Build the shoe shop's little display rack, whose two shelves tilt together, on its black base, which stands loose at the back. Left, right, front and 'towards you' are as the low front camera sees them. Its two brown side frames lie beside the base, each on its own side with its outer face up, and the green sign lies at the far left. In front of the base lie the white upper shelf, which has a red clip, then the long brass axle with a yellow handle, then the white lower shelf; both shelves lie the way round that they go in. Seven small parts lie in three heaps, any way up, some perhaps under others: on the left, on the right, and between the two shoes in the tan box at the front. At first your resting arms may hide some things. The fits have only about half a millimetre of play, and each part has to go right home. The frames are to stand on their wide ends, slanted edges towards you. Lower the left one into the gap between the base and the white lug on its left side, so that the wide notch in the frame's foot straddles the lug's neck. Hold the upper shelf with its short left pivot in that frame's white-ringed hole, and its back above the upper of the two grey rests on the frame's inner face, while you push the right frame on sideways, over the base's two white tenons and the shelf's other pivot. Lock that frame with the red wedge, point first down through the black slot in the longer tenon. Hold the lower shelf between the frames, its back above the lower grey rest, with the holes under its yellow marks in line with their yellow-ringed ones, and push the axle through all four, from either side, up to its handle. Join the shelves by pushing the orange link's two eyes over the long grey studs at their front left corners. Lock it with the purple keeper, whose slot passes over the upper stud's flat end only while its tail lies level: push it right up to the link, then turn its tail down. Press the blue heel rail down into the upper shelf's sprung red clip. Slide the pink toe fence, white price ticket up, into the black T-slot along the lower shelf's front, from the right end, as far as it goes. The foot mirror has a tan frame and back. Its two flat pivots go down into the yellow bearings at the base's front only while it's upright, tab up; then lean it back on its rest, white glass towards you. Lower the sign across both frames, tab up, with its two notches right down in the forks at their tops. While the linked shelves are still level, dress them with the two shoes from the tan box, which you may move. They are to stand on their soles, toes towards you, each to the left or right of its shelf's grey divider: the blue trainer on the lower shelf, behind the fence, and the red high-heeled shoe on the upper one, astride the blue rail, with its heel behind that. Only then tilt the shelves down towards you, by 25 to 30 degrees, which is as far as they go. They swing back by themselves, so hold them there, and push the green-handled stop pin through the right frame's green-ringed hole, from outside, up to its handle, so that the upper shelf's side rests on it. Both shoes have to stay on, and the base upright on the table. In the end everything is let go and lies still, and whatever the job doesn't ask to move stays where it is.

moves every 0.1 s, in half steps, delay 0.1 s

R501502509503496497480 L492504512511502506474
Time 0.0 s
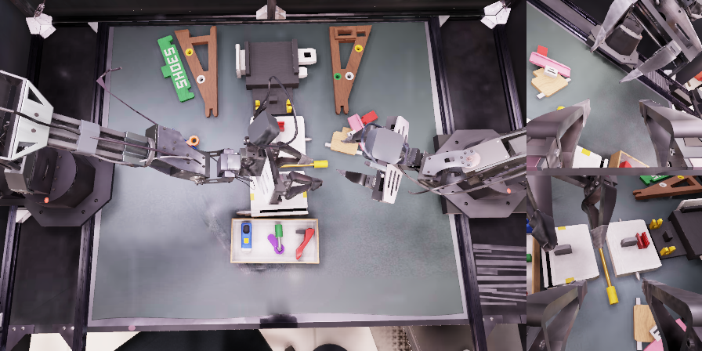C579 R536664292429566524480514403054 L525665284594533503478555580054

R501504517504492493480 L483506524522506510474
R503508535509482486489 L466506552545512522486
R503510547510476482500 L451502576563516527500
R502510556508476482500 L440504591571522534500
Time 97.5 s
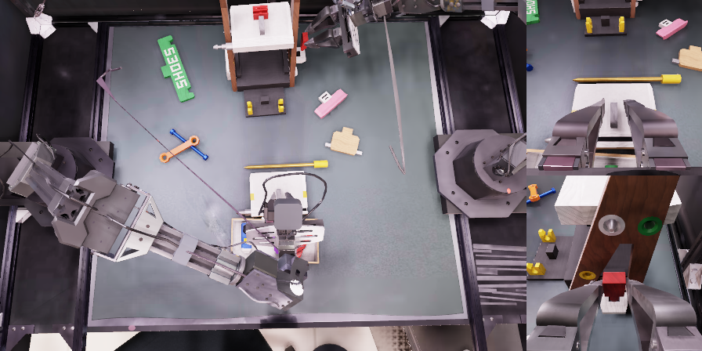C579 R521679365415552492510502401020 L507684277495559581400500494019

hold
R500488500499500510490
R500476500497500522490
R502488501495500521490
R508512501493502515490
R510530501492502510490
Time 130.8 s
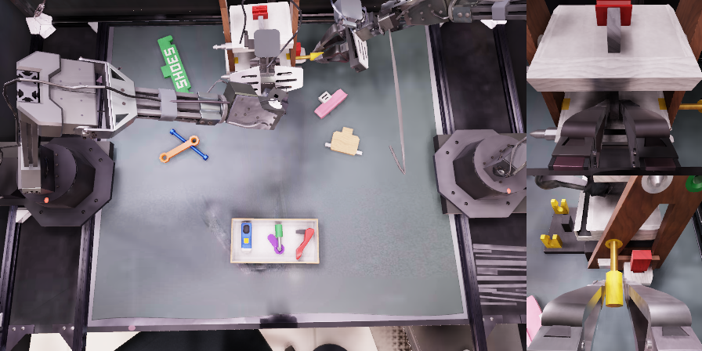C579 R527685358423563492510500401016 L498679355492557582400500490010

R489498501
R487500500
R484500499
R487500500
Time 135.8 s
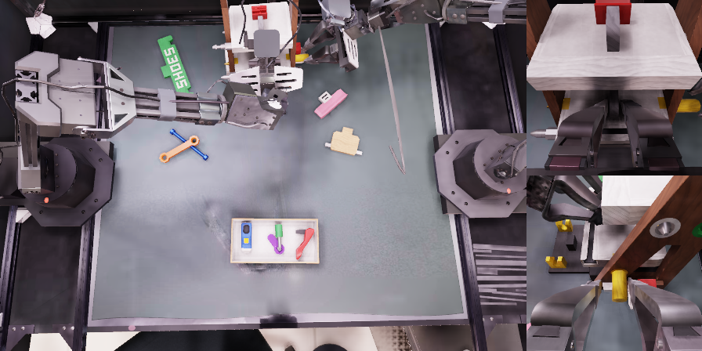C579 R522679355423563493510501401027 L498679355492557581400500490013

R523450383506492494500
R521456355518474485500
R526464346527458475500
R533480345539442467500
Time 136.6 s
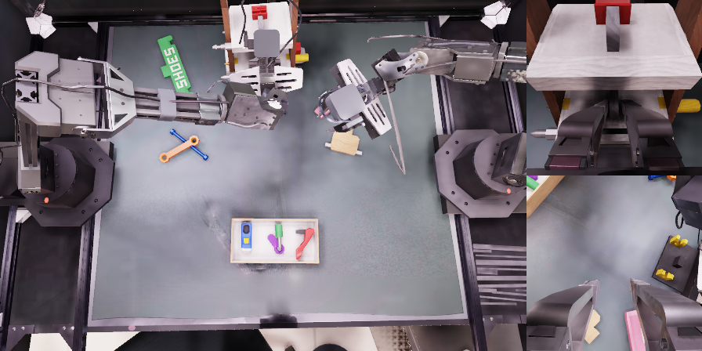C579 R529668307451585483558519421029 L498679355492557582400500491013

R490522368550428464500
R474536384548434465500
R461542392542438468500
R446548404540442469500
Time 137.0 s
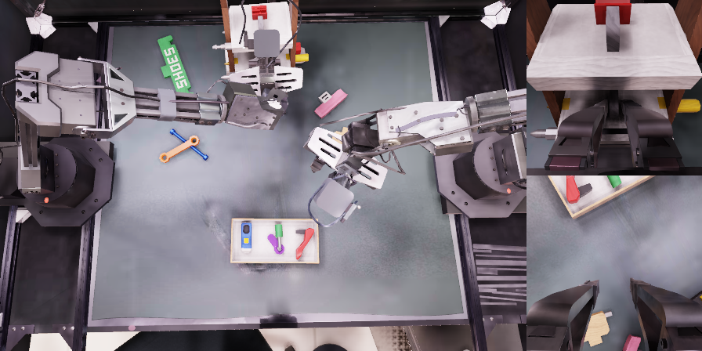C579 R527672282477597493590519460029 L498679355492557582400500491013

R434552408537446470500
R426550418534452474500
R421550427531454477500
R434536450525466483500
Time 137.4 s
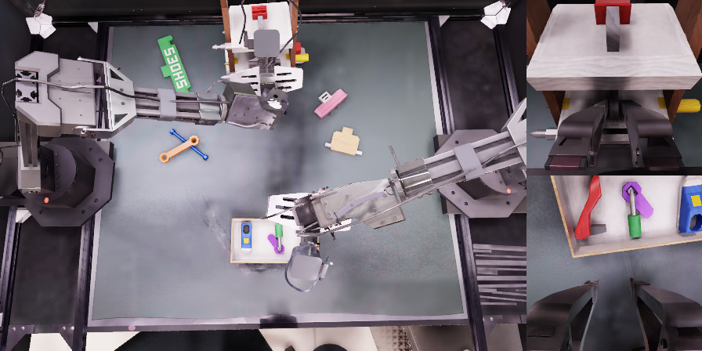C579 R515681265495599510600506493029 L498679355492557582400500491013

R451524469516476489500
R470510490509488497500 L500502500500500500509
R484500503504494499500 L501502498500500500509
R492496506 L502500501500500500505
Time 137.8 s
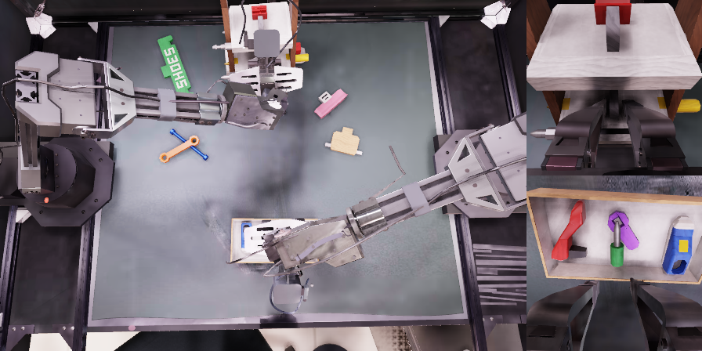C579 R508685259500598518600499506029 L498679355492557582400500491019

R494496506
R496496507
R496496505
R496496505
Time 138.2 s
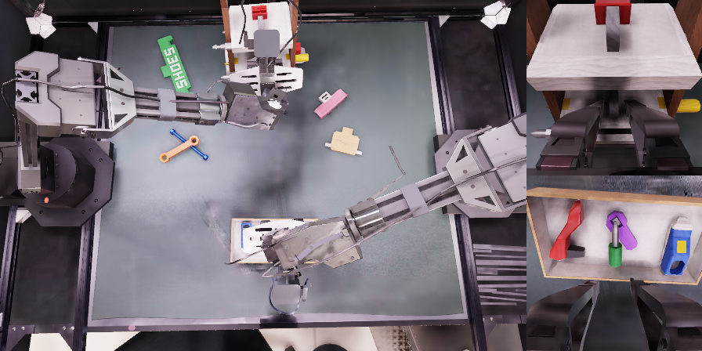C579 R508685259500598519600499507029 L498679355492557582400500491021

R496496505
R498496506
R499496504
R499498504
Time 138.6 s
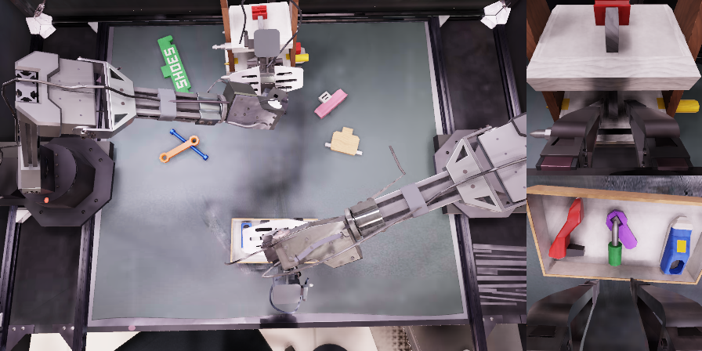C579 R507685260500598519600499508029 L498679355492557582400500490021

hold
hold
hold
hold
L498504499
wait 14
L500496494
L499494489
L501480473
L504470457
L504462451498506506505
L500456451494512511505
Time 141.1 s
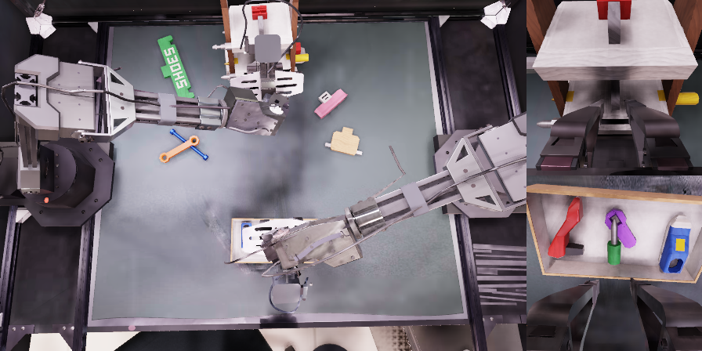C579 R507685260500598519600499508029 L498678350491558581400498490022

L488464460489526528500
L476474464484536541500
L468484468481546551500
L467488468478550552500
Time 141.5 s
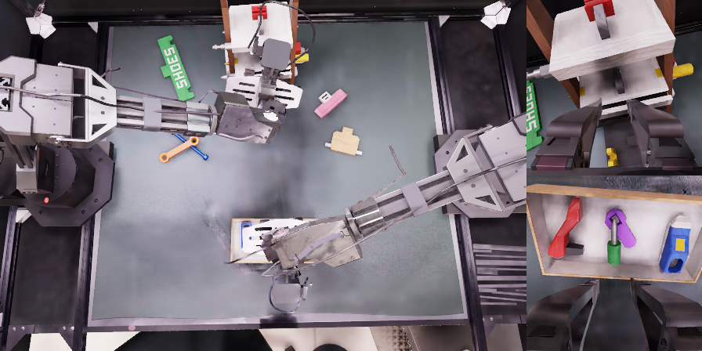C579 R507685260500598519600499508029 L495674344493562578403477509026

L468490470478552552500
L468492470477554549500
L466494470477558549500
L464494469479560550500
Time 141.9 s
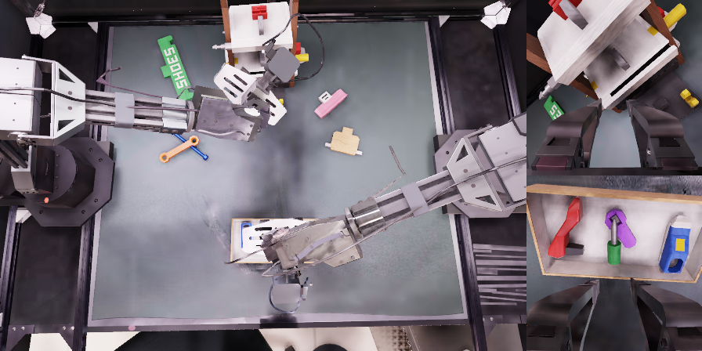C579 R507685260500598519600499508029 L489674338495570571427449545026

L462496468479564550500
L460500469479566550500
L460500469480568546500
L459504471480570546500
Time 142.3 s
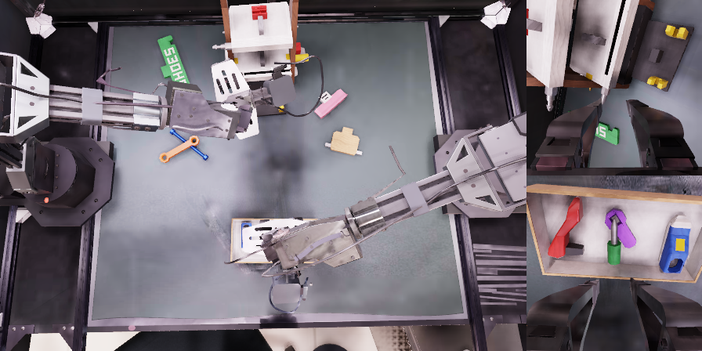C579 R507685260500598519600499508029 L483674333499578563474439575026

L459504471482570542500
L459508471482572540500
L459510471483572539500
L459510471483574537500
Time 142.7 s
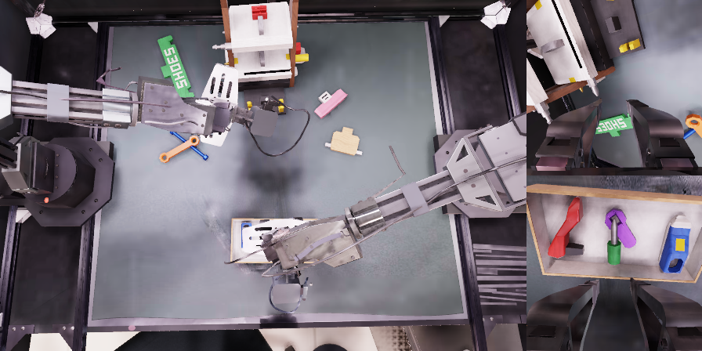C579 R507685260500598519600499508029 L476675327503584554531448580026

L460512469484574535500
L458514469485574533500
L458518469486576529500
L458520469489576528500
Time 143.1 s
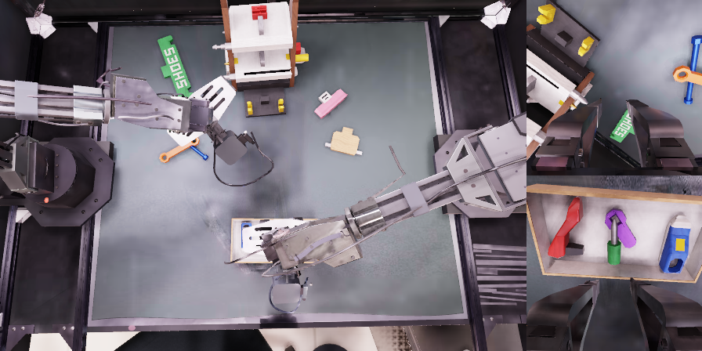C579 R507685260500598519600499508029 L469676322507590544577467555026

L460522469489576526500
L458522469489576526500
L458524469490576524500
L458526469490576522500
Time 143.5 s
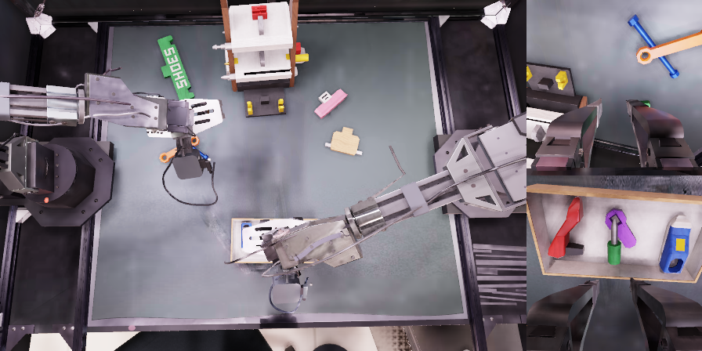C579 R507685260500598519600499508029 L462678318511593534598485509026

L458528467491578520500
L456530466492578518500
L456530466492578516500
L456532468495578515500
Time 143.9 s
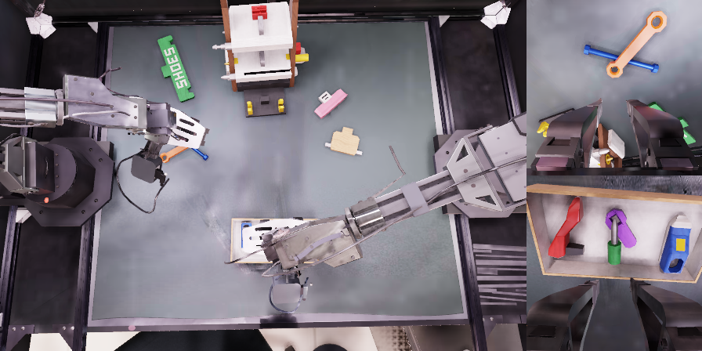C579 R507685260500598519600499508029 L456682312515596524590497457026

L458534469496574513500
L458534469496572513500
L466528476497552509500
L470524482496536507500
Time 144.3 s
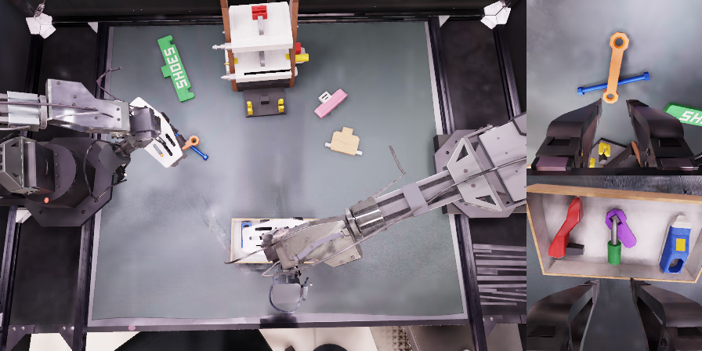C579 R507685260500598519600499508029 L450686308518597516559502419026

L481518487496516505500
L487514494497504503500
L491512495
L492510497
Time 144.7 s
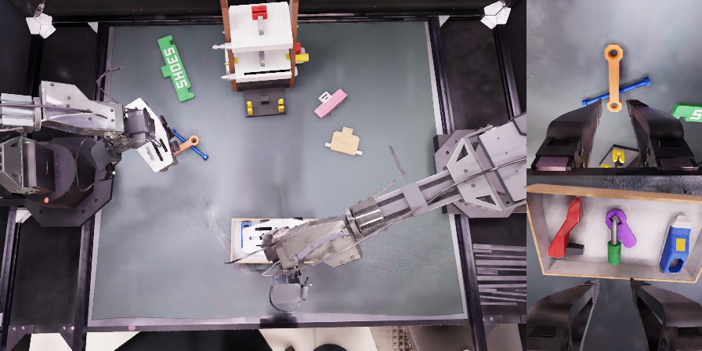C579 R507685260500598519600499508029 L448687306519597513549503413026

L492510497
L492512497
L492510497
L494506498
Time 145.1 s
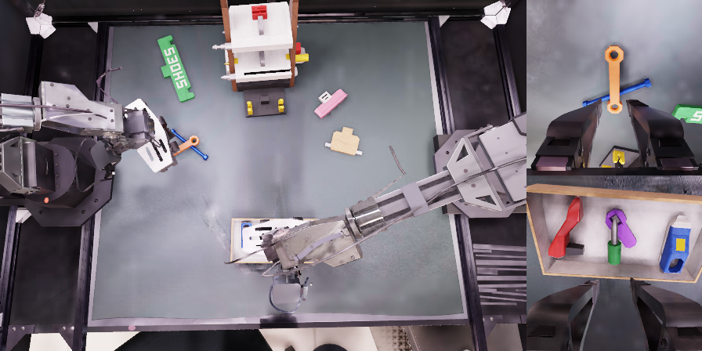C579 R507685260500598519600499508029 L448687306518597513549502413026

L496504499
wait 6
L500508500
L500514500
L500526500
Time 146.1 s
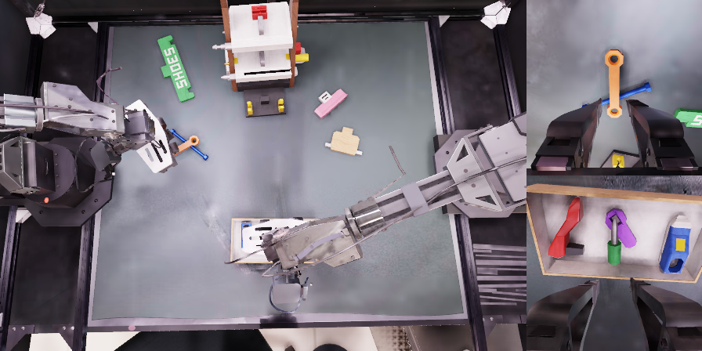C579 R507685260500598519600499508029 L447689306517598512549502413026

L500530500
L500530500
L498522499
L500518500
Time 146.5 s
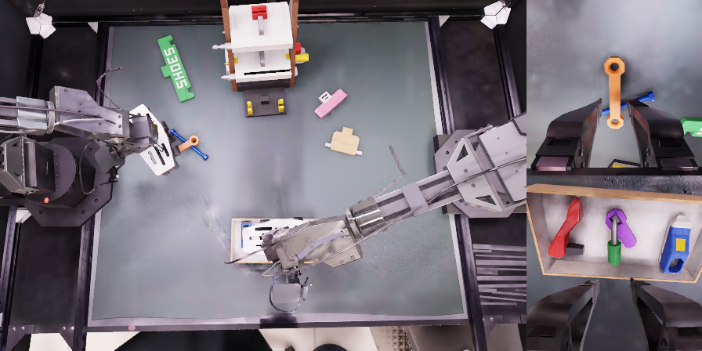C579 R507685260500598519600499508029 L447694305517598512549502413026

L502516501
L502516501
L502516501
L499510502
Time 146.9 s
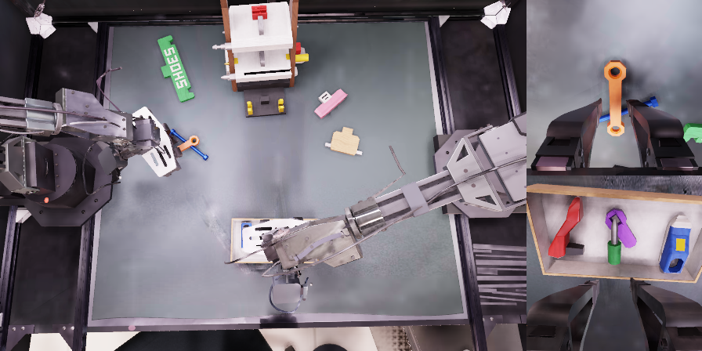C579 R507685260500598519600499508029 L447697305517598512549502413026

L501508503
L500508500
L500506500
hold
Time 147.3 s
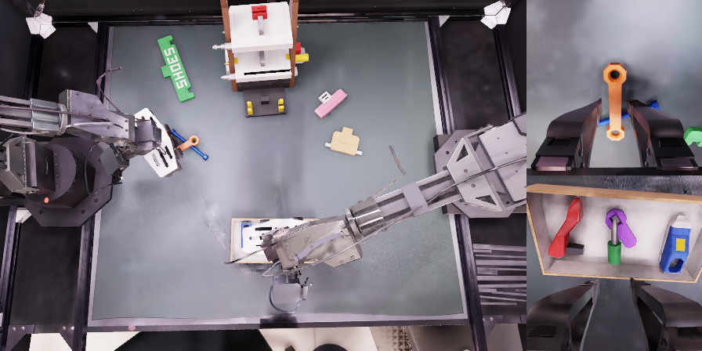C579 R507685260500598519600499508029 L447698306517598512549502413026

hold
hold
hold
L500500500500498500474
L500500500500498500474
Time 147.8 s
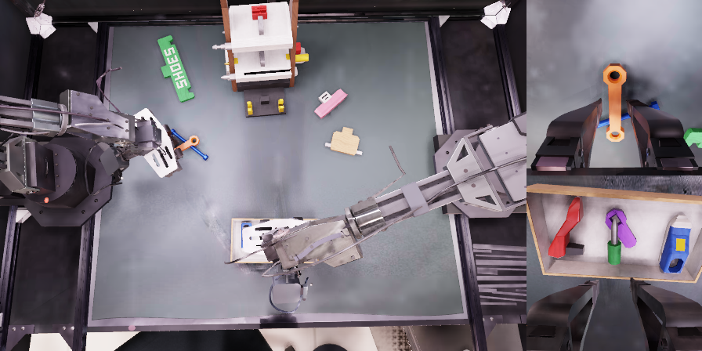C579 R507685260500598519600499508029 L447699306517598512549502413019

L500500500500500500487
L502500501500500500488
L500500500500500500488
L500500500499500502488
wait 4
L502488501
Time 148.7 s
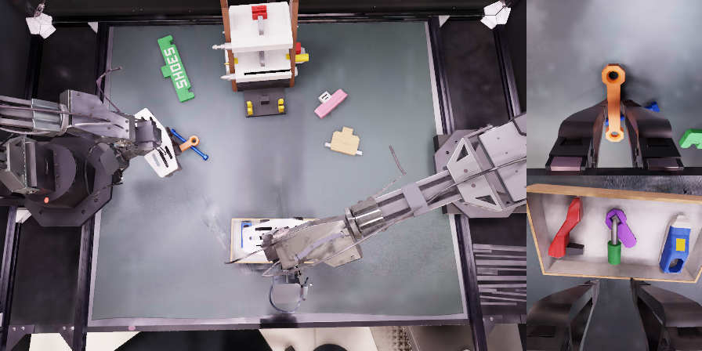C579 R507685260500598519600499508029 L447699306517598512550502413012

L502478501
L503454503499496497490
L507436504497490497490
L508442513486468497490
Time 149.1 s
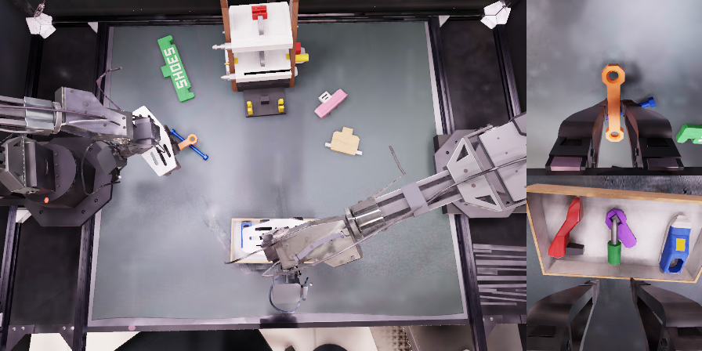C579 R507685260500598519600499508029 L447694306516598512551502414012

L510454520475450498490
L513468532463432496490
L516476533456422494490
L518480535451420494490
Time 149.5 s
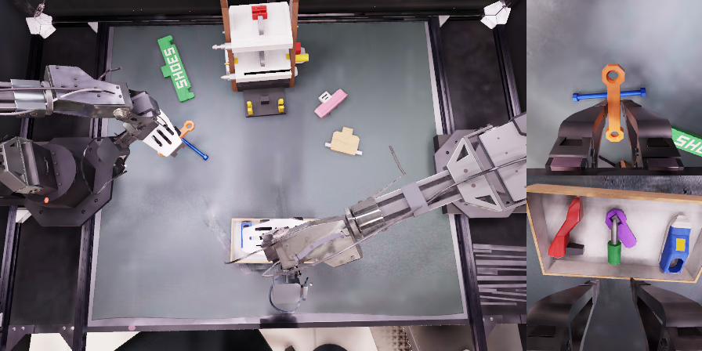C579 R507685260500598519600499508029 L448688309514599500575489434012

L518482534449420493490
L520482534448422491490
L520480534447422488490
L520478534444424485490
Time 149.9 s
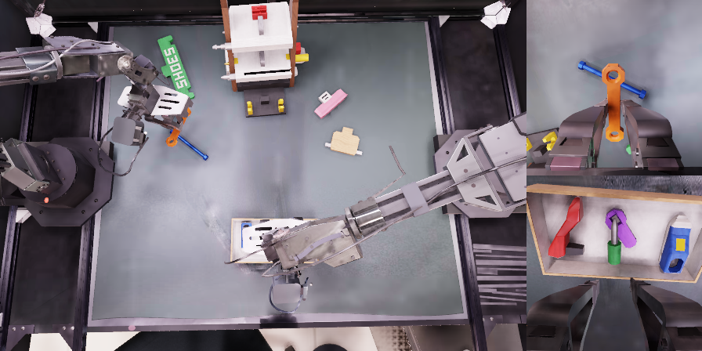C579 R507685260500598519600499508029 L450685315523595478595473483012

L522478535442424485490
L522478535441426482490
L523476537441428480490
L523474537443432476490
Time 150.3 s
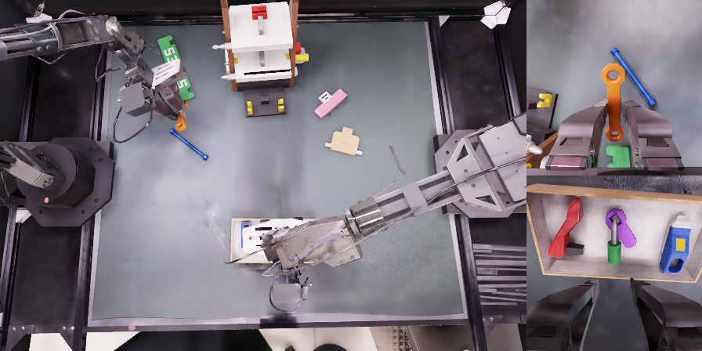C579 R507685260500598519600499508029 L452683321544581462588469536012

L523474539441434476490
L521476537439436473490
L518478535437436473490
L516478533437440473490
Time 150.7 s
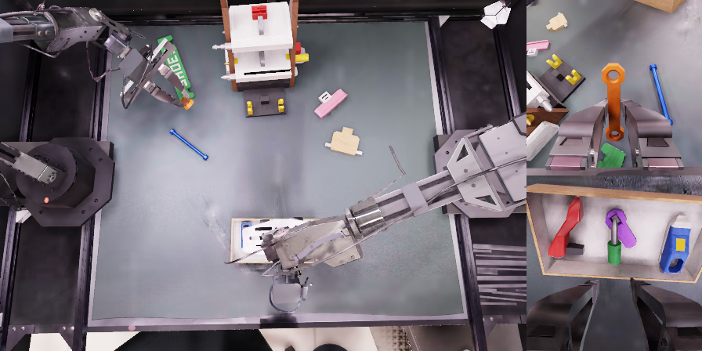C579 R507685260500598519600499508029 L456680328571558460561479576012

L516478535440442471490
L517476537441442469490
L516476539441442468490
L517474544444442464490
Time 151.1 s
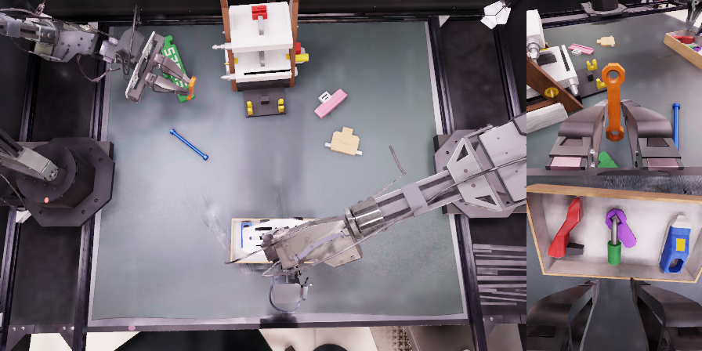C579 R507685260500598519600499508029 L459677335591532473528503596012

L516474547445442462490
L520478547454448468490
L525480544463454471490
L535492529477472482490
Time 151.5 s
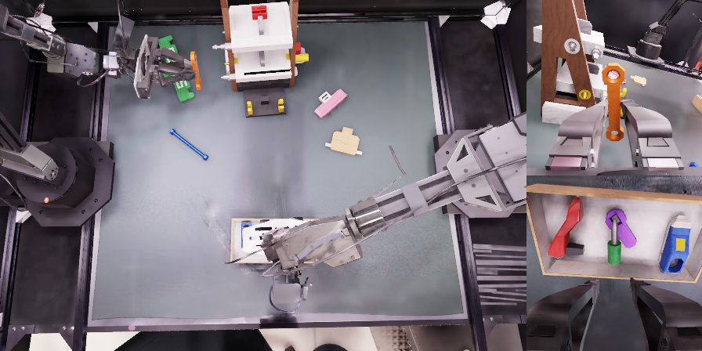C579 R507685260500598519600499508029 L462673344600508501497530595012

L542498518487486489490
L537500508495496496490
L529496508
L518496502
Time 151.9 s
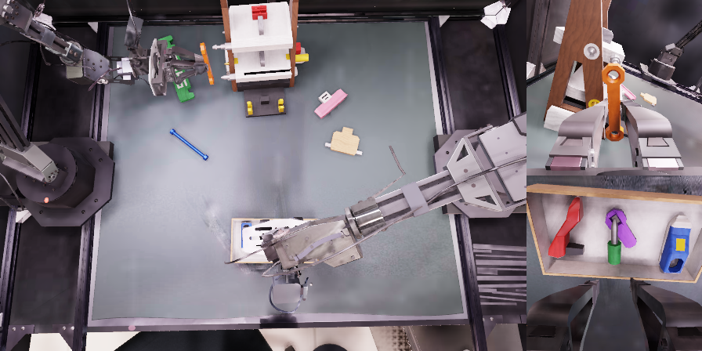C579 R507685260500598519600499508029 L468674348599503510490539592012

L509494497
L506492496
L506492496
L506492496
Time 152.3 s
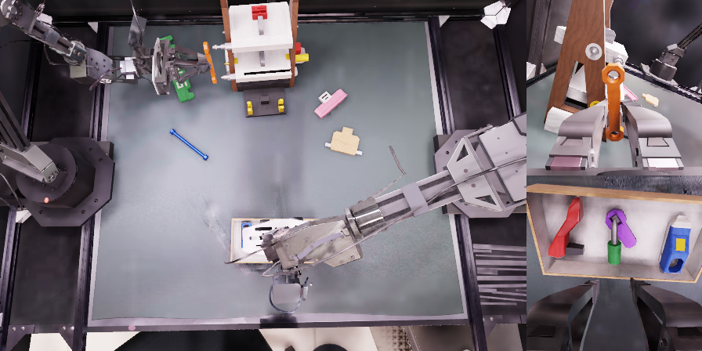C579 R507685260500598519600499508029 L469675349599503510490539592012

L506492496
L504492495
L501492498
L501494498
L501494498
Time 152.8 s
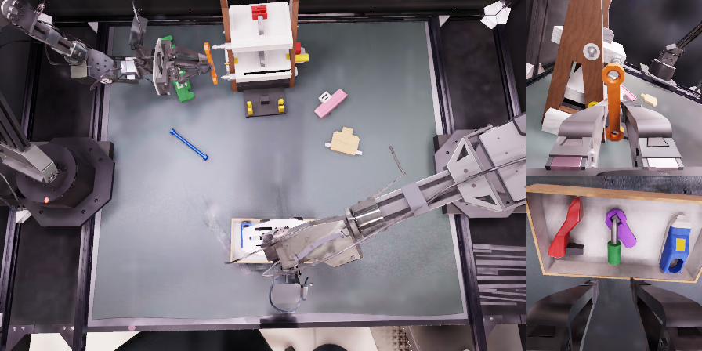C579 R507685260500598519600499508029 L470674348600502510490539592012

L501496498
hold
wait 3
L500498500499502502490
L501500496500504506490
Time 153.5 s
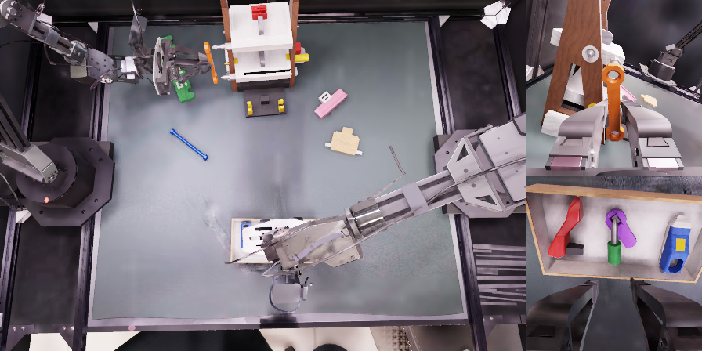C579 R507685260500598519600499508029 L470674348600502509491538592012

L507500498499504508490
L512500502499502508490
L518500502500502506490
L522498503
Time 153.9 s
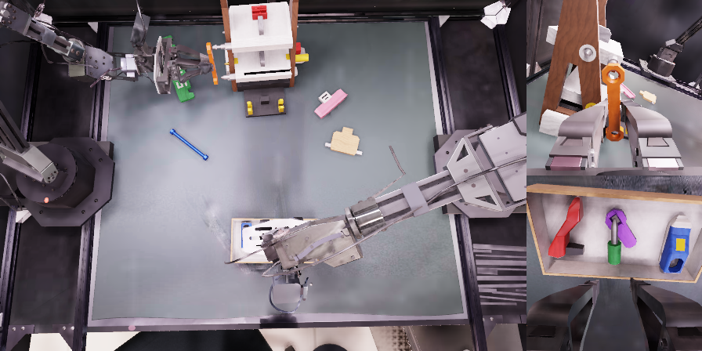C579 R507685260500598519600499508029 L471674348600506507491538592012

L524498504
L523500506
L518500504
L516502501
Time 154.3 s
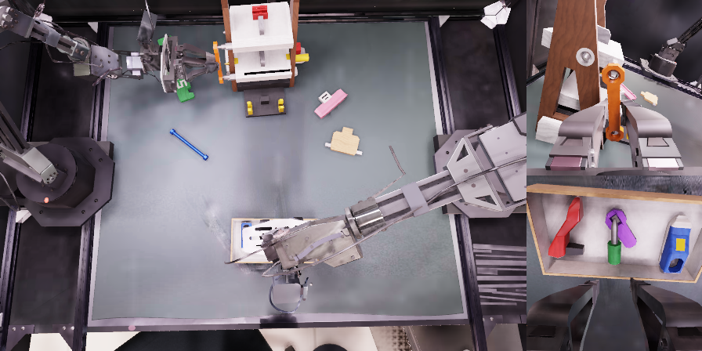C579 R507685260500598519600499508029 L474673348599507507490538592012

L518502502
L519504500
L520504498
L518504498
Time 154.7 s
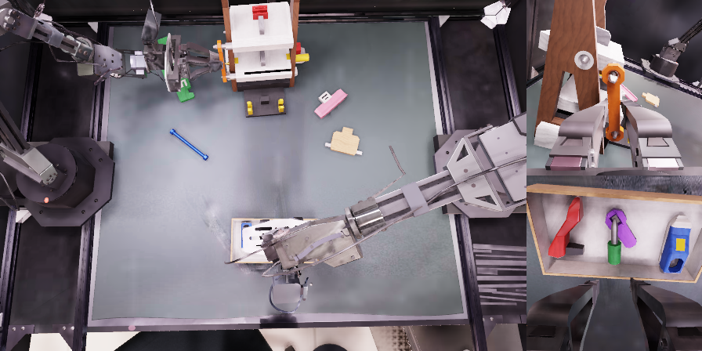C579 R507685260500598519600499508029 L476673349599507508490537592012

L513504498
L509504497
L508504496
L507504498
